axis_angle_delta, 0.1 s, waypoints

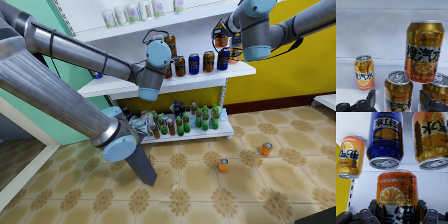R 521 34 898, 89 30 -34, -32 95 0, 67. L 347 320 833, 88 36 -32, 38 -93 0, 74. Camera -261 41 997, 70 37 -61, 34 -92 -17

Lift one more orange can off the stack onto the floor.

right position: 1.1 -2.9 -0.2; rotation: -0.71 0.70 -0.03 0.2; gripper: 2.6
left position: 0.0 0.0 0.0; rotation: -0.31 0.39 0.87 0.8; gripper: 7.3
